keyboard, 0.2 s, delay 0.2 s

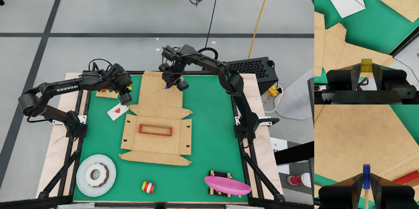R 59 900 511, -32 91 -27, 63 -1 -78, 11. L -158 877 479, 48 83 28, -37 -10 92, 22. Camera 1012, -1 91 40, 100 1 0

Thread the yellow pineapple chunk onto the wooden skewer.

R> x11 L> a7 f5 w5 k1 e1 j2 x3
